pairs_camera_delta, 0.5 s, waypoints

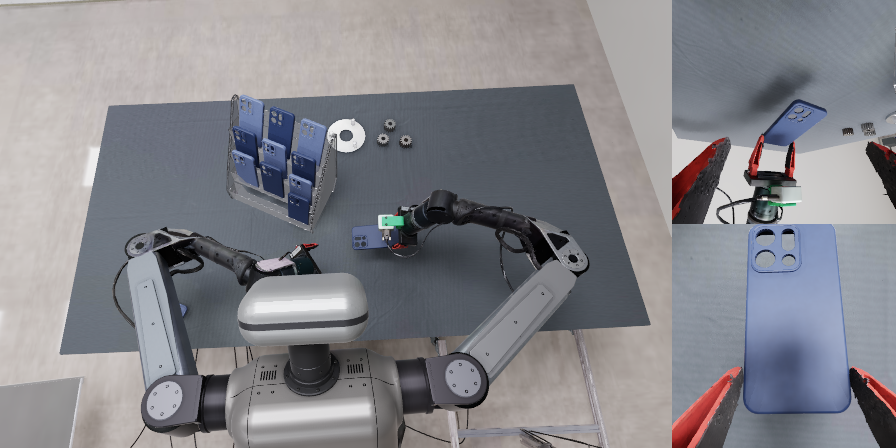R 171 31 1059, -34 29 89, 1 -95 31, 71. L -32 101 971, 55 -9 83, -54 -79 28, 97. Camera 1141, -1 -32 -95

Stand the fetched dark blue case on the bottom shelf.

R: position x=-94 y=+7 z=-52 rotation rx=+0.6 ry=-5.5 rz=-31.8 grip=-12 | L: grip=+1
